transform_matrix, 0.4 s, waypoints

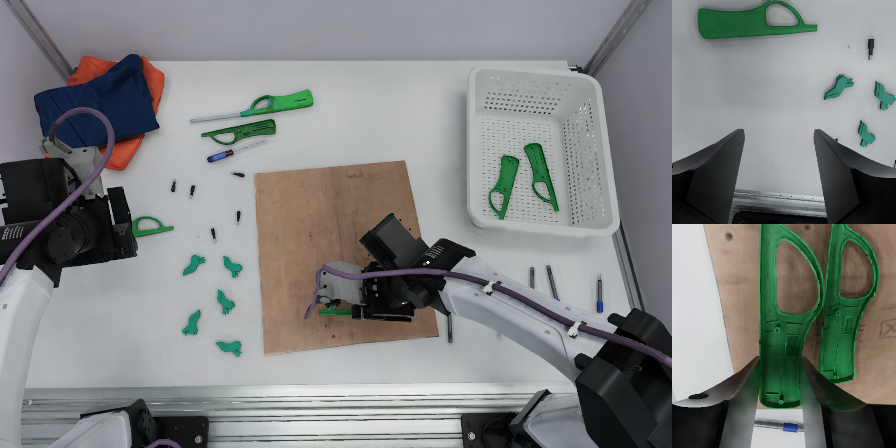R 208 -83 52, -1 37 -93, 100 4 0, 32. L 279 350 152, 50 6 -86, 13 -99 1, 54. Camera 10 10 870, 39 -2 -92, -1 -100 1
right matrix: -0.040 0.999 -0.013 0.208 0.927 0.042 0.372 -0.083 0.372 0.003 -0.928 0.052; gripper: 0.032
left matrix: 0.855 0.130 0.501 0.279 0.118 -0.991 0.056 0.350 0.504 0.011 -0.863 0.152; gripper: 0.054

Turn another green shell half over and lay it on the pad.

right matrix: -0.087 0.995 -0.052 0.203 0.932 0.100 0.347 -0.085 0.351 -0.018 -0.936 0.043; gripper: 0.021
left matrix: 0.868 0.132 0.479 0.278 0.116 -0.991 0.063 0.349 0.483 0.001 -0.875 0.151
